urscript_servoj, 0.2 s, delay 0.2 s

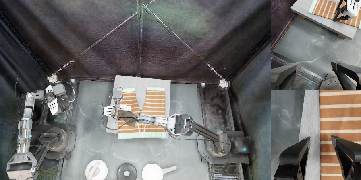R joints -9 49 -52 -24 83 77, 174 118 114, 41 11 -90, 11 -99 -7, 37. L joints 97 -49 42 -33 86 70, 164 369 245, 23 -53 -82, -90 -43 2, 60. Camera -211 2 1234, 42 1 -91, 3 -100 0
servoj([-0.1536, 0.8554, -0.9038, -0.4201, 1.4438, 1.3435]) # right
rq_move(101) # right
servoj([1.6921, -0.8551, 0.7297, -0.5699, 1.4929, 1.2297]) # left
rq_move(4) # left

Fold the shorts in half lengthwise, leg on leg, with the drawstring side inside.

servoj([-0.1607, 0.8846, -0.9049, -0.4205, 1.4410, 1.3513]) # right
rq_move(0) # left
